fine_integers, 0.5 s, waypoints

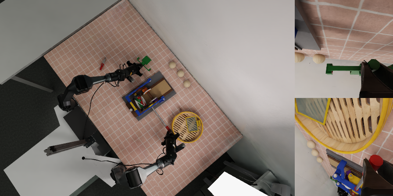R 436 -310 91, 47 47 -75, -86 4 -51, 18. L 574 191 63, 75 3 -66, -9 99 -5, 15. Camera 341 -178 1400, 9 11 -99, 78 -63 0
43577,-30966,9114,-17900,16274,-440,1773,57360,19091,6323,-1293,22863,-154,1458

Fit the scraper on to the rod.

43586,-30950,9093,-17906,16271,-428,0,55582,20439,12215,-8698,21215,-3038,0
